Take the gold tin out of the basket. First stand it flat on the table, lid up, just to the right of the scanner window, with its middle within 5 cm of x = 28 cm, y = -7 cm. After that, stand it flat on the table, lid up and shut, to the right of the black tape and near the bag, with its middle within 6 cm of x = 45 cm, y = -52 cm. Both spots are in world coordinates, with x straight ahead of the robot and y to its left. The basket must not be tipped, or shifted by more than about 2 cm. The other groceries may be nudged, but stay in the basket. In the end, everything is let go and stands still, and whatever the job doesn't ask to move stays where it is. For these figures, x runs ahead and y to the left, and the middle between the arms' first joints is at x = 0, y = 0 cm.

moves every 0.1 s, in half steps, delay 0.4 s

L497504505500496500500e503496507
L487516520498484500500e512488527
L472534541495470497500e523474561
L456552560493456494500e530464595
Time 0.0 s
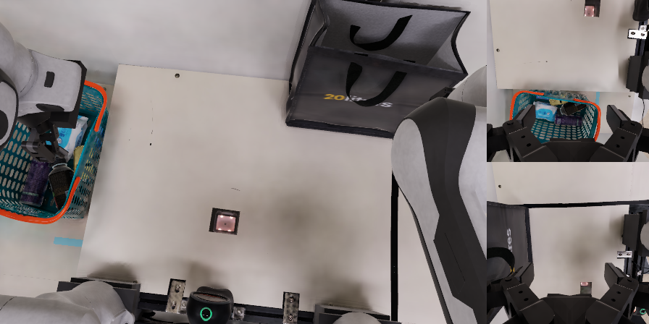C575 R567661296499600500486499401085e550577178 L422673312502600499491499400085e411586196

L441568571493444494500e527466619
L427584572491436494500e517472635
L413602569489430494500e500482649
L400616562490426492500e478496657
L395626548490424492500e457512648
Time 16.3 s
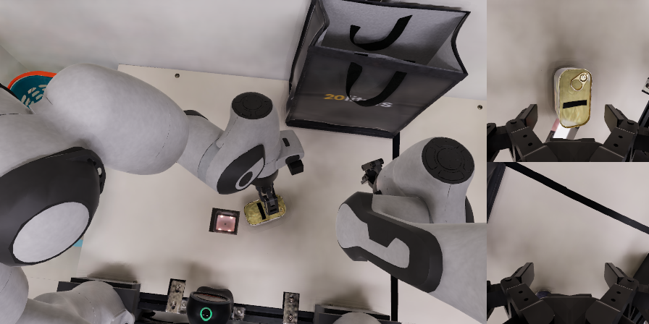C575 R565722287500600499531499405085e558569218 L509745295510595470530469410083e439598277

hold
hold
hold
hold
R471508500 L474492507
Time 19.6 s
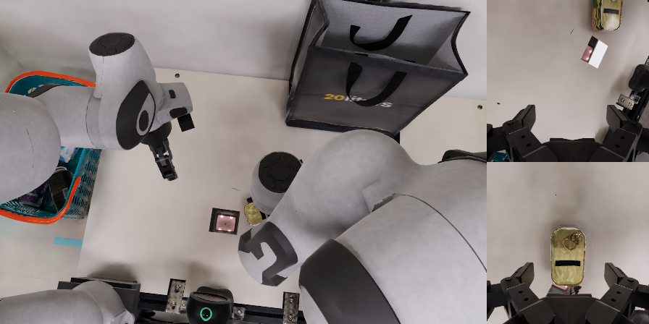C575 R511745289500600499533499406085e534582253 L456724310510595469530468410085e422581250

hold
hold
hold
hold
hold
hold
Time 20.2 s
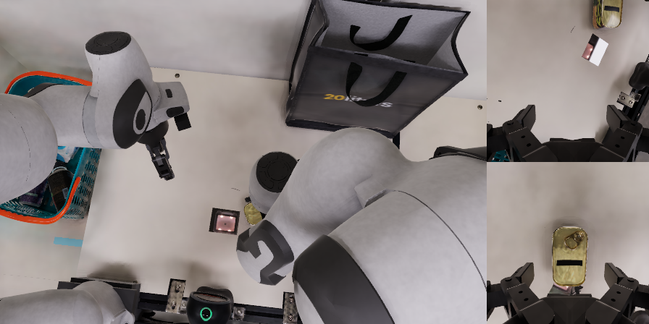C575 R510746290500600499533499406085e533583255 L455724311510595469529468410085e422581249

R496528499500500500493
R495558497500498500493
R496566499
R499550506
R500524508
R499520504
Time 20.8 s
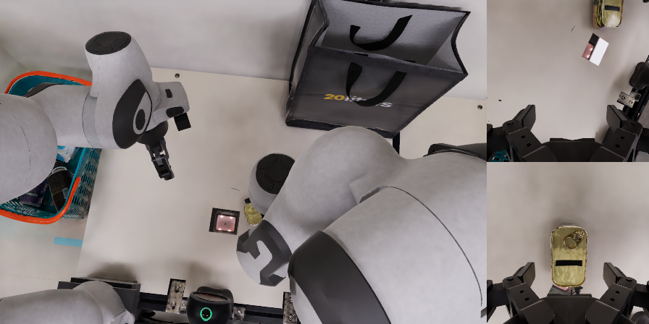C575 R510749289500600499533499406080e531585256 L455724311510595469530468410085e422581249

R500518500
R500516502
R501514504
R501514504
R502510502500500498460
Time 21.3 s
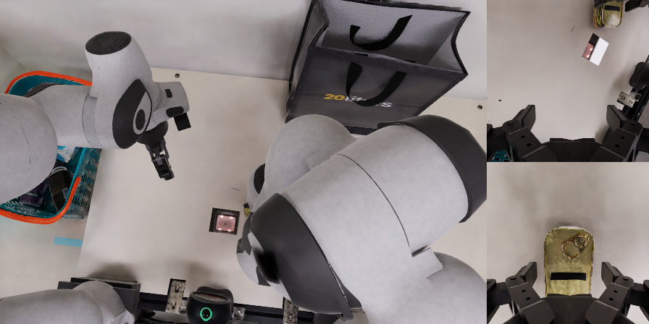C575 R509760289500600499534499406078e525595265 L454724311510595469530468410085e422581249

R500502502500500498460
R500498502500500500460
R502498502500500500460
R502498502500500500460
R500498500500500500460
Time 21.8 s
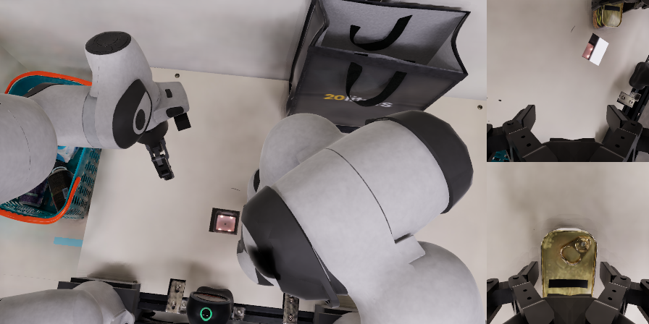C575 R509763289500600499534499406070e523598268 L454724311510595469530468410085e422581249

R500498500500500500460
R500498502500500500460
hold
hold
hold
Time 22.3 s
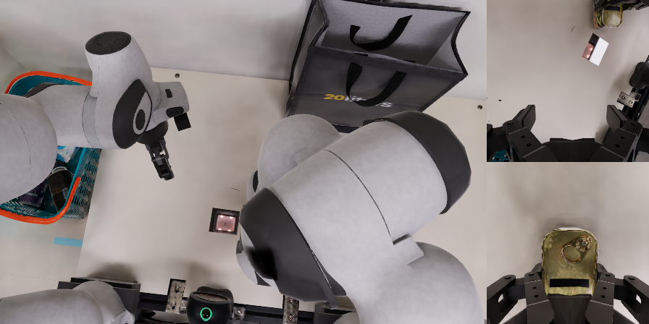C575 R509763289500600499534500406050e522598267 L454724311510595469530468410085e422581249

hold
R500484500
R500468500
R500438498
R501422496
R501448496
R500484498
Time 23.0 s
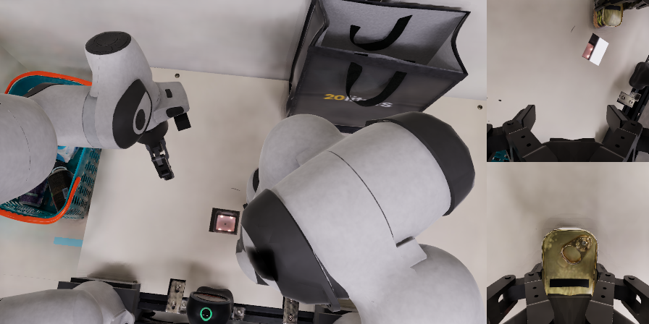C575 R509761290500600500534500406050e523596266 L454724311510595469530468410085e422581249

R500512498
R498508502
hold
hold
hold
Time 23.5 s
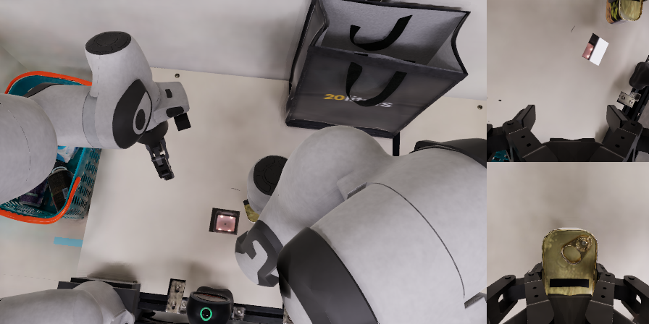C575 R510750289500600499534499406050e530586257 L454724311510595469530468410085e422581249

hold
R530500503
R560500505
R576498509
R572496508
R564496506
R567498505
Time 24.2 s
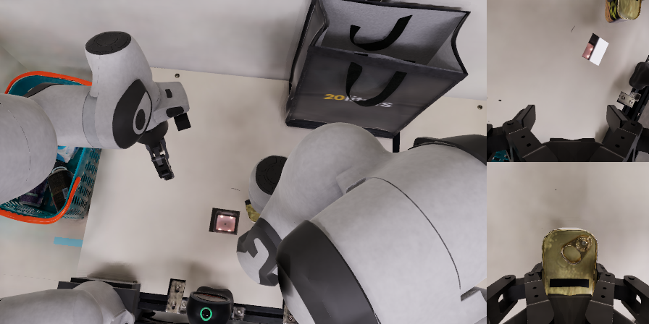C575 R512750289500600499534499406050e531586258 L454724311510595469530468410085e422581249

R570498507
R568498507
R566496506
R568496507
R568496507
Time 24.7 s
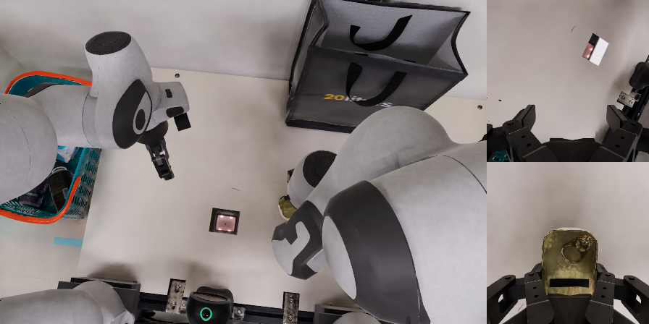C575 R531750291500600499533499406050e541585261 L454724311510595469530468410085e422581249

R566498506
R569498505
R568498507
R568498507
R568498509
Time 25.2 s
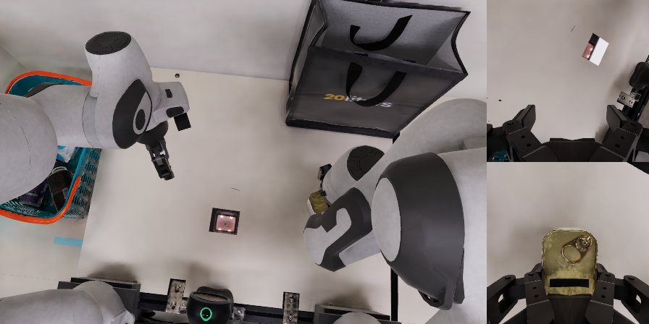C575 R549749293500600499533499406050e552585262 L454724311510595469530468410085e422581249

R568498509
R566498508
R566498508
R565500510
R565500512
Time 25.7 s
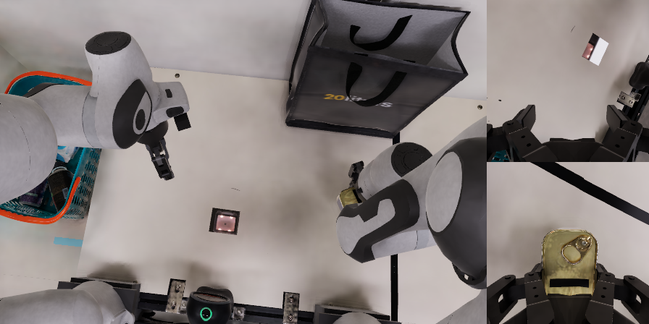C575 R566749295500600500533500406050e564585261 L454724311510595469530468410085e422581249

R567502513
R564502514
R562502516
R564502518
R561504520
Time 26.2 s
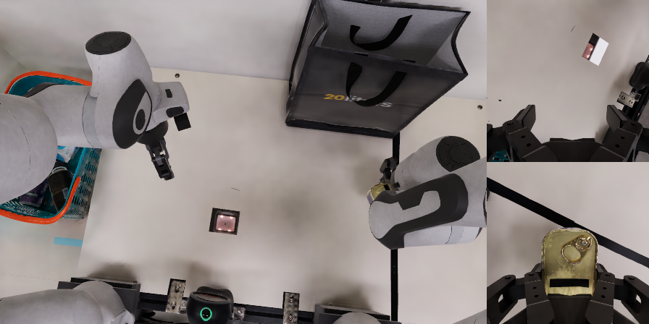C575 R584748297500600500533500406050e576585258 L454724311510595469530468410085e422581249

R563504522
R561506528
R558506533
R556506535
R555508537
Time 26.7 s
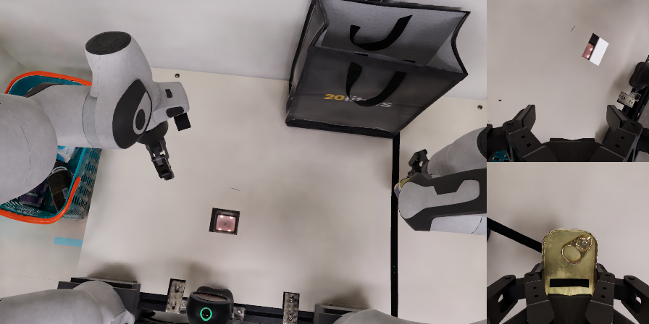C575 R602748301500600500534500406050e586587255 L454724311510595469530468410085e422581249

R553510540
R550512544
R541524538
R533532528
R524534520
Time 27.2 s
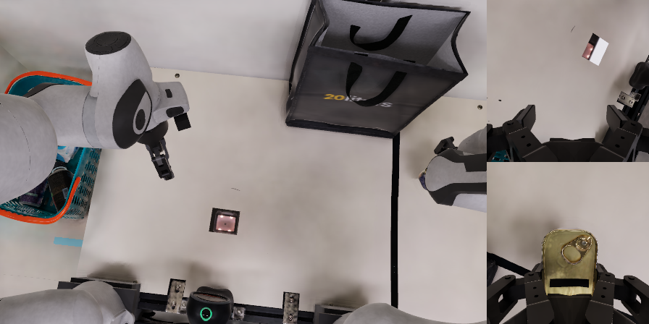C575 R617749309500600500534500406050e594592255 L454724311510595469530468410085e422581249

R516530512
R509526506
R501526504
R503516505
R502512502
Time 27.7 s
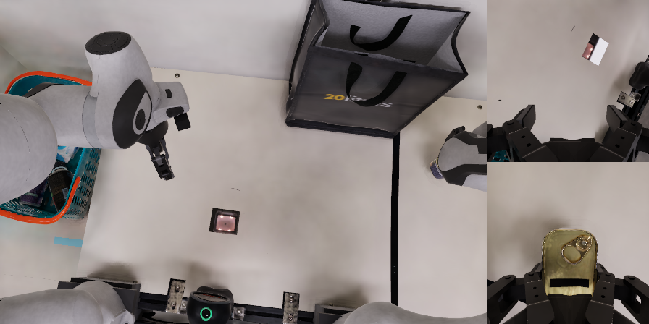C575 R627755317500600500534500406050e600600259 L454724311510595469530468410085e422581249

R502512500
R500516502
R500518502
R500516502
R502514502
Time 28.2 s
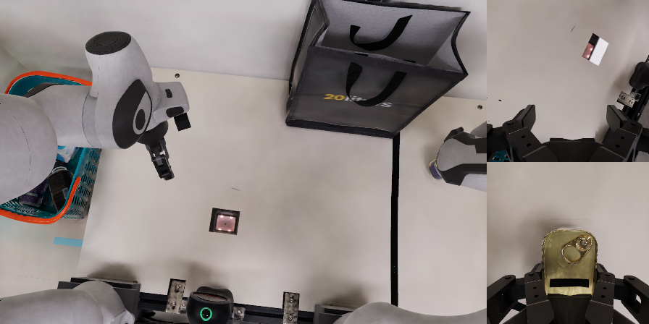C575 R627759317499600499534500406050e602603261 L454724311510595469530468410085e422581249

R502510502
R502504502
hold
hold
R500500500500500500528
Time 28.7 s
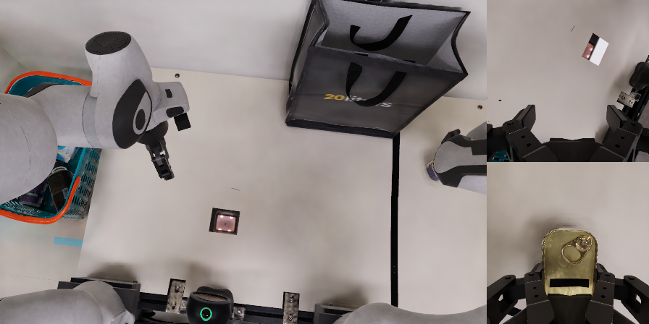C575 R627763317499600499534500406050e603606262 L454724311510595469530468410085e422581249

R500500500500500500528
R500498500500500500528
R498496500500500500521
R498482500500500500512
R498470498
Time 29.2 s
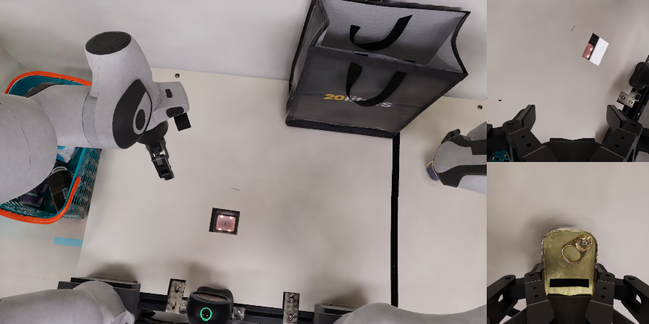C575 R627763318499600500534500406053e603606262 L454724311510595469530468410085e422581249

R497440497
R497422497
R497412495500500502507
R495416495500500502507
R495456497500500502505
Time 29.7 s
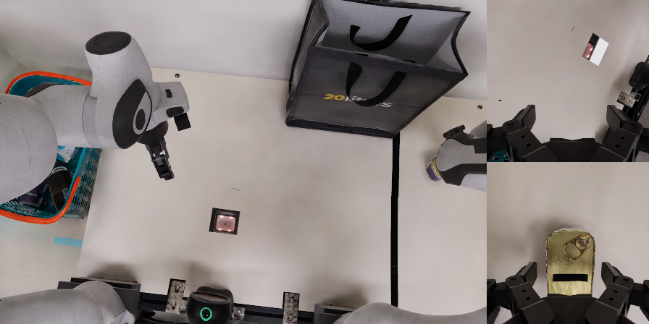C575 R628758318500600500534500406078e601602260 L454724311510595469530468410085e422581249

R495488497
R496510499
R498506500
hold
hold
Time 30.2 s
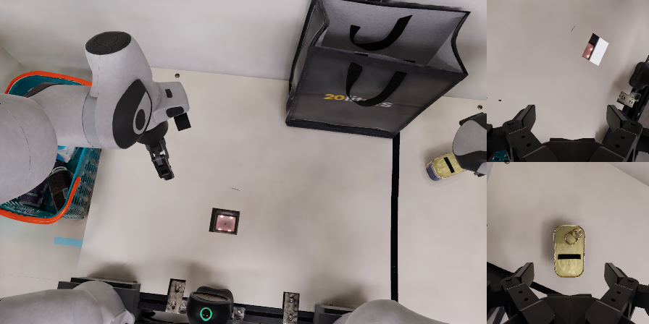C575 R628740318501600500534500406085e595590251 L454724311510595469530468410085e422581249

hold
hold
hold
hold
hold
hold
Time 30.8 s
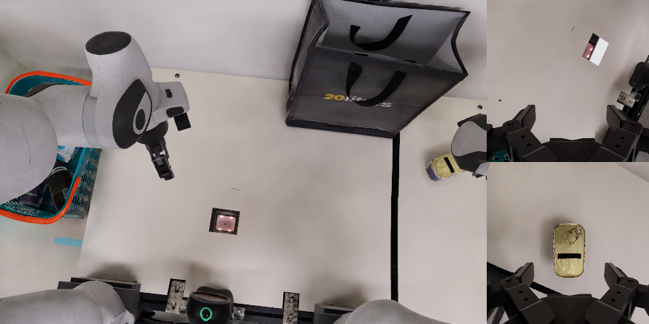C575 R627741318500600500534500406085e595591251 L454724311510595469530468410085e422581249

hold
hold
hold
hold
hold
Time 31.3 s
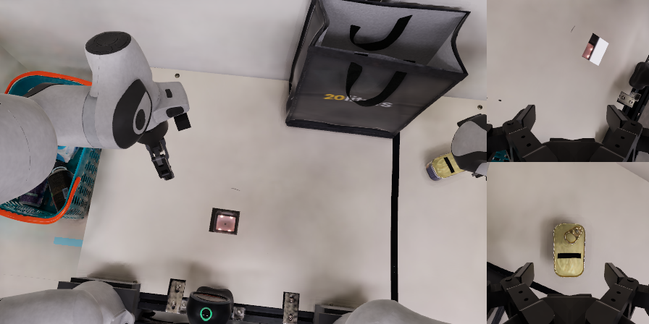C575 R627741318500600500534500406085e595591251 L454724311510595469530468410085e422581249

hold
hold
hold
hold
hold
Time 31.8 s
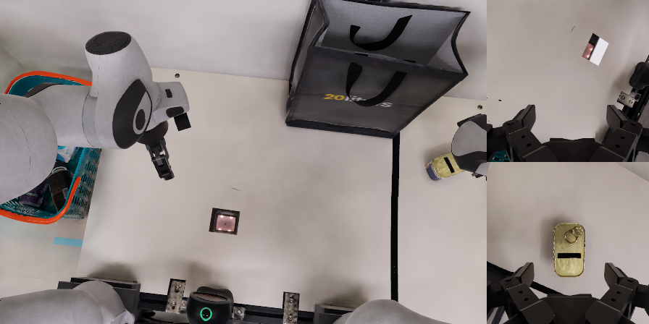C575 R627741318500600500534500406085e595591251 L454724311510595469530468410085e422581249

done
